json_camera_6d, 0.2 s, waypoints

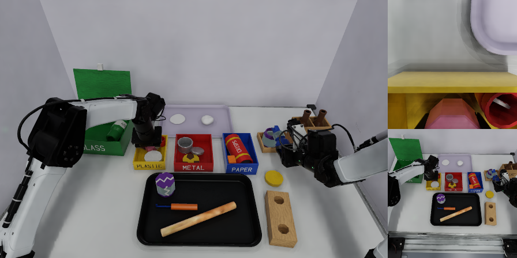R 313 65 839, -19 -19 96, -98 14 -16, 44. L -161 66 915, 3 53 84, 100 -3 -1, 43. Camera 677, 1 -75 -66
{"right": {"position": [0.313, 0.065, 0.839], "rotation": [0.107, 0.971, 0.214, -0.976, 0.143, -0.164], "gripper": 0.044}, "left": {"position": [-0.161, 0.066, 0.915], "rotation": [-0.024, -0.844, 0.535, 0.999, -0.035, -0.010], "gripper": 0.043}}

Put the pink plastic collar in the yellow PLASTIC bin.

{"right": {"position": [0.315, 0.065, 0.839], "rotation": [0.098, 0.969, 0.227, -0.977, 0.137, -0.163], "gripper": 0.000}, "left": {"position": [-0.164, 0.066, 0.920], "rotation": [-0.025, -0.851, 0.525, 1.000, -0.021, 0.014], "gripper": 0.000}}
